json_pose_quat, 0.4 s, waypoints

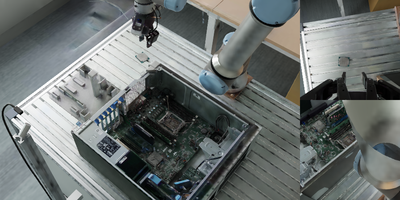R 166 -322 140, 0 1 -100, 17 99 1, 40. Camera 923 356 1153, -44 -38 -81, -65 76 0
{"arm": {"position": [0.166, -0.322, 0.140], "rotation": [0.002, 0.084, 0.996, 0.003], "gripper": 0.040}}

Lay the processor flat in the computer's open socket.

{"arm": {"position": [0.148, -0.360, 0.024], "rotation": [0.000, 0.104, 0.995, 0.001], "gripper": 0.066}}
